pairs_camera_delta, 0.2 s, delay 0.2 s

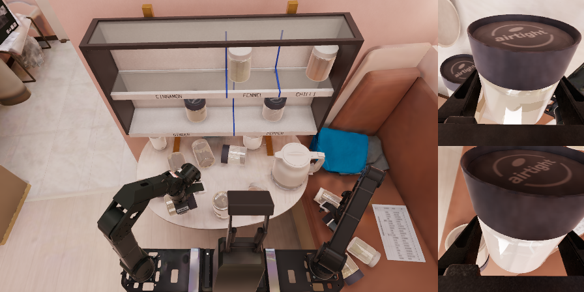R 567 375 1203, 28 53 80, 78 -61 14, 85. L -152 216 992, -5 40 91, 36 86 -36, 84. Camera 1320, -3 -56 -82

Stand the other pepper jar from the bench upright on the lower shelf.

R: position x=-6 y=-21 z=-16 rotation rx=+3.5 ry=+1.5 rz=+1.4 grip=-41 | L: position x=+0 y=+0 z=+0 grip=-40
